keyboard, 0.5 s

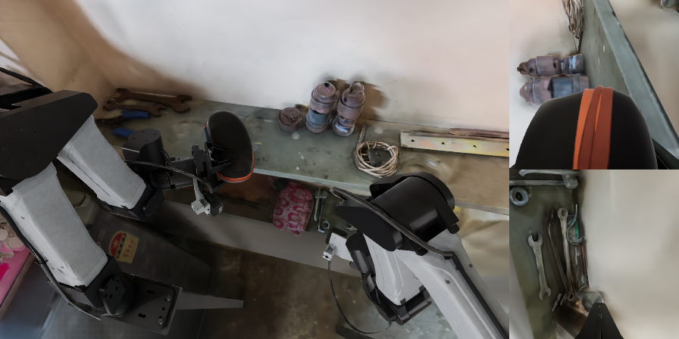R 202 746 173, 11 68 73, 20 -73 65, 0. L -101 519 277, 93 25 26, -23 97 -11, 56. Camera 1013, -10 89 45, 99 11 0

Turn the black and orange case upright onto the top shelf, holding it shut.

L> f8 x11
